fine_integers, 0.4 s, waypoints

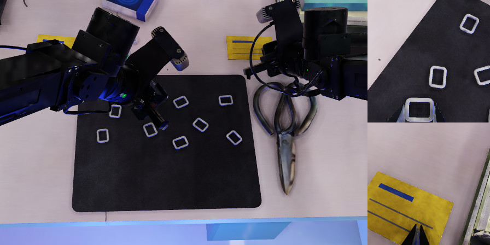R 507 -221 13, 67 28 -69, 38 -93 -1, 0. L 399 -12 43, 32 -51 -80, -84 -54 1, 24. Camera 4 -7 703, 46 -7 -89, -4 -100 5
50679,-22147,1274,-27013,-5252,-11556,0,39915,-1225,4348,23831,-12909,7952,2375

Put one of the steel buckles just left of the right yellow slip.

50106,-22309,405,-27279,-5151,-11082,0,45718,-4836,4216,24025,-12665,8149,0
